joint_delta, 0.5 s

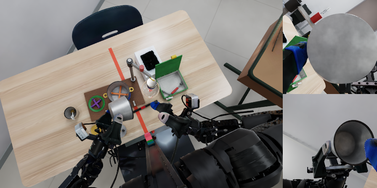R joints -15 67 -62 122 67 35 55, 161 -60 325, 69 63 34, 47 -3 -88, 92. L joints 1 -69 59 118 -80 -32 -36, 208 66 298, 63 -75 18, -51 -23 82, 74. Camera 144 1 770, 18 -8 -98, -41 -91 0

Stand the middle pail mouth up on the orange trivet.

R507502492500500498505501 L495596557539516528462478
